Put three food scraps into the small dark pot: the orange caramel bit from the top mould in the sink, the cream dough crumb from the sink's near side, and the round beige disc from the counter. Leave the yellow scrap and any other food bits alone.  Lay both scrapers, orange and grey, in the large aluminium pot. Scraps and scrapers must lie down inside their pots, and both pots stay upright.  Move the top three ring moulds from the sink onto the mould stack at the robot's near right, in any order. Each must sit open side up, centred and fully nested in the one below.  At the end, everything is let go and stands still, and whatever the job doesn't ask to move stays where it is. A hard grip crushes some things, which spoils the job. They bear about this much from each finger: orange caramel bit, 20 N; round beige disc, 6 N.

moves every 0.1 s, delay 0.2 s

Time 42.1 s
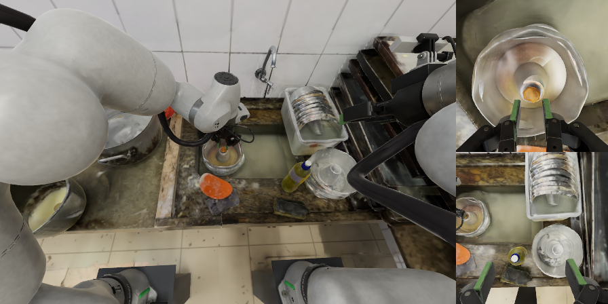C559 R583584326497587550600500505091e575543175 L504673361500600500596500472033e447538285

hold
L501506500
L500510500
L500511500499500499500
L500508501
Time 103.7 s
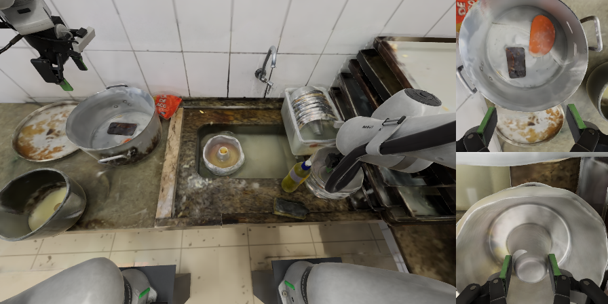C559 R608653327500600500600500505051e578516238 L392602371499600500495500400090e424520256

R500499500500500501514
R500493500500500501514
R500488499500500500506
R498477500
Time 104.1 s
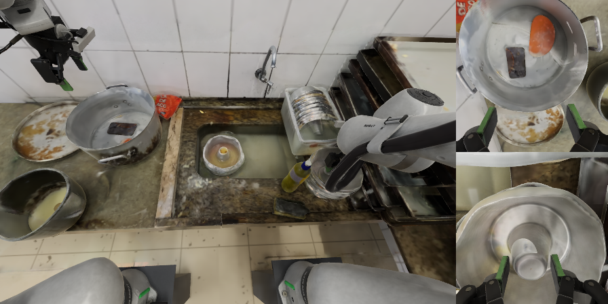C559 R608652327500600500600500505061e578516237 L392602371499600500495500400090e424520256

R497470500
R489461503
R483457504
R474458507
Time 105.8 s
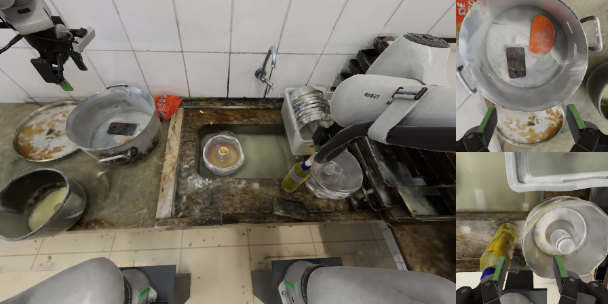C559 R587629334500600500600500504064e574516224 L392602371499600500495500400090e424520256

R469515511
R470515511
R470514511
R470514511
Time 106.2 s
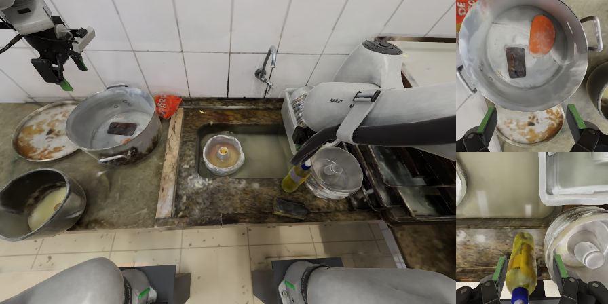C559 R574636338500600500600500504064e573516232 L392602371499600500495500400090e424520256

R469514511
R469514512
R469514512
R470514511
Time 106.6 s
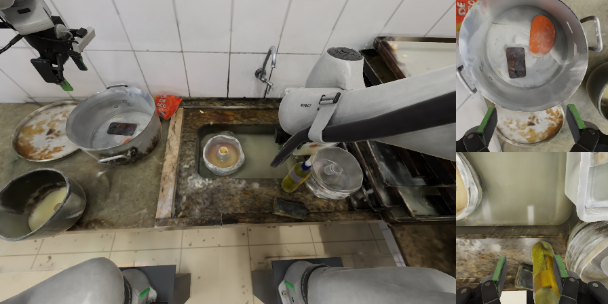C559 R561641343500600500600500504064e571516241 L392602371499600500495500400090e424520256

R470515511
R469514511
R469514512
R470514512
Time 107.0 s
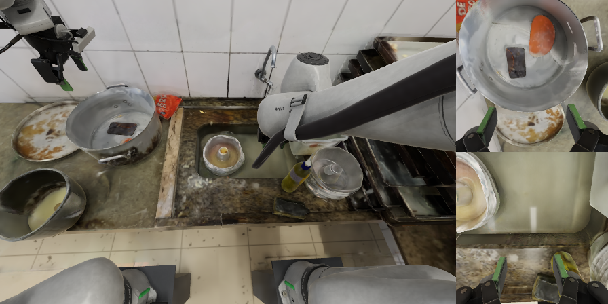C559 R548647347499600500600501504064e569517250 L392602371499600500495500400090e424520256

R471515512
R471515511
R470514511
R470514512
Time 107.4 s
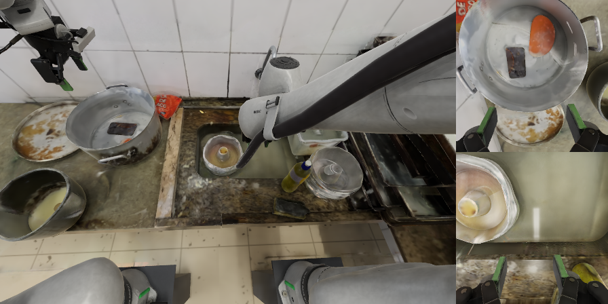C559 R535654352499600500600501504064e565520260 L392602371499600500495500400090e424520256

R470514512
R470515512
R470515512
R471515512
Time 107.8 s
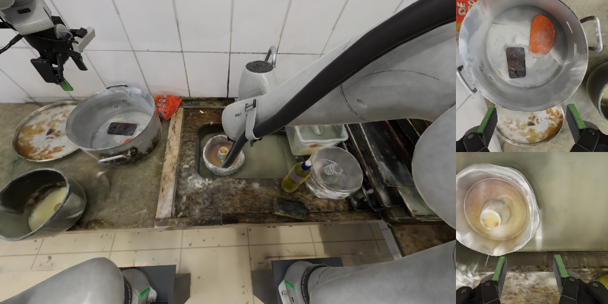C559 R523659356499600500600501504064e562524270 L392602371499600500495500400090e424520256

R473518511
R477518509
R485513507
R491512505
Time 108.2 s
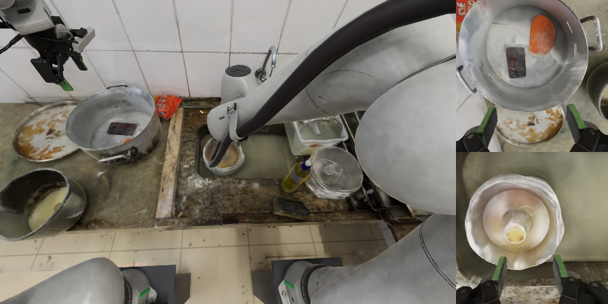C559 R510666360499600500600501504064e557529279 L392602371499600500495500400090e424520256

R494512504
R493515504
R494512504
R497507503
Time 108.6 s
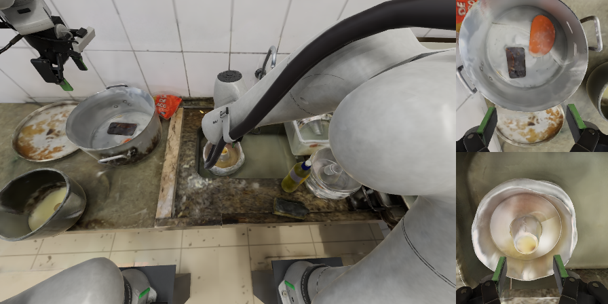C559 R506672362499600500600501504064e554533283 L392602371499600500495500400090e424520256

R499506502
R500507502
R500508502
R500508501
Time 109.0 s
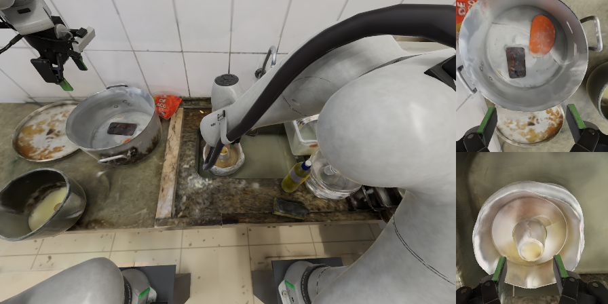C559 R505675362499600500600501504064e553535286 L392602371499600500495500400090e424520256

R500507501
R500505501
R500502501
hold
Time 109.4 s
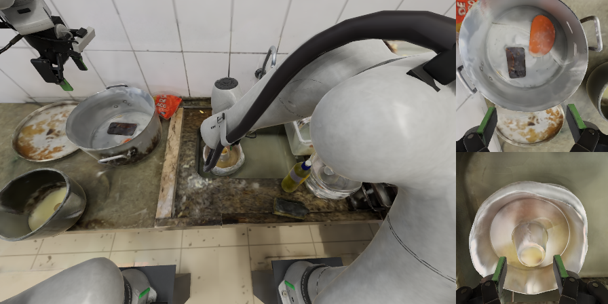C559 R504678362499600500600501504064e552537287 L392602371499600500495500400090e424520256

hold
hold
hold
hold
hold
